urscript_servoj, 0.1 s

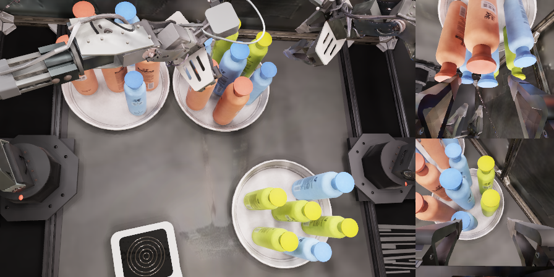R joints -35 -8 10 0 54 0, 254 -122 258, 31 46 -83, 83 -56 0, 65. L joints 24 -9 18 3 39 -2, 206 71 245, 26 -59 -76, 91 40 0, 64. Camera -109 192 846, 23 -18 -96, -5 -98 17
servoj([-0.6057, -0.1338, 0.1696, -0.0057, 0.9507, -0.0018]) # right
rq_move(2) # right
servoj([0.4254, -0.1505, 0.3079, 0.0599, 0.6801, -0.0281]) # left
rq_move(7) # left

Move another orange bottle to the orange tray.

servoj([0.4188, -0.1520, 0.3117, 0.0623, 0.6817, -0.0259]) # left
rq_move(0) # left
